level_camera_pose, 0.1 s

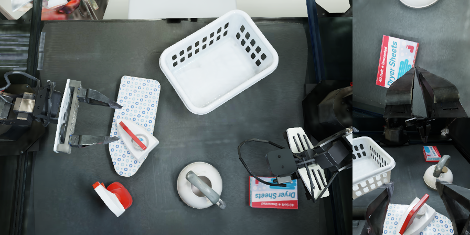R -134 569 98, 97 22 -9, -7 -7 -100, 61. L 244 670 -9, -34 91 -24, -21 18 96, 0. Camera 773, -1 98 19, 100 1 0
R466642275597522491493493400061 L561668248466591476479518596000

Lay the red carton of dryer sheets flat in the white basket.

R466642275597522491492493401061 L564668243474594478476515596000
